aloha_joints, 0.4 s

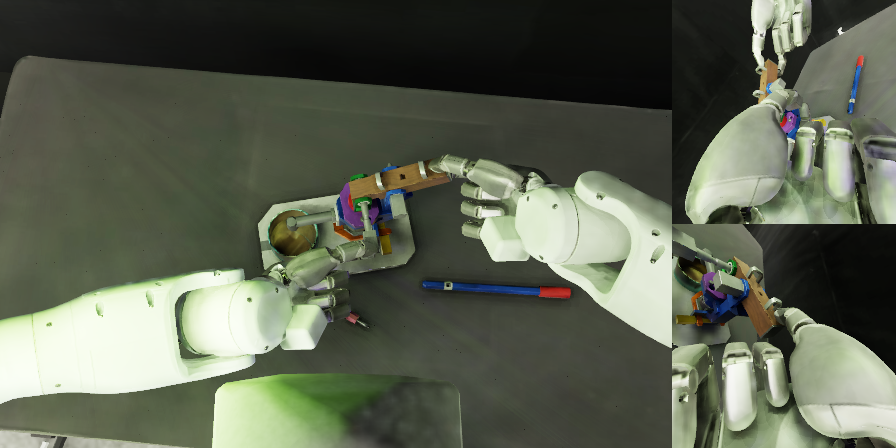R joints 108 -59 -27 107 31 -30 -25, 489 -128 232, 33 89 -30, -3 33 94, 25, tips -50 -74 198, -48 -108 198, -29 -74 101, -9 -77 96, 10 -85 87. L joints 86 -46 -17 116 50 -36 4, 394 -42 196, 32 -95 -3, -2 2 -100, 14, tips -41 85 192, -42 107 192, -23 80 98, -2 81 92, 15 86 84. Camera 175 2 1053, 28 0 -96, 0 -100 0
[1.505, -0.803, -0.296, 2.027, 0.869, -0.634, 0.064, 0.14, -0.041, 0.085, 0.192, -0.042, 0.107, 0.192, -0.023, 0.080, 0.098, -0.002, 0.081, 0.092, 0.015, 0.086, 0.084, 1.885, -1.026, -0.475, 1.864, 0.537, -0.527, -0.442, 0.27, -0.050, -0.074, 0.198, -0.048, -0.108, 0.198, -0.029, -0.074, 0.101, -0.009, -0.077, 0.096, 0.010, -0.085, 0.087]

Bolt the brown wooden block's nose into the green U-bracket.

[1.511, -0.799, -0.297, 2.011, 0.865, -0.626, 0.048, 0.00, -0.041, 0.085, 0.192, -0.042, 0.107, 0.192, -0.023, 0.080, 0.098, -0.002, 0.081, 0.092, 0.015, 0.086, 0.084, 1.893, -1.024, -0.485, 1.863, 0.543, -0.525, -0.437, 0.00, -0.050, -0.074, 0.198, -0.048, -0.108, 0.198, -0.029, -0.073, 0.101, -0.009, -0.077, 0.096, 0.010, -0.085, 0.087]
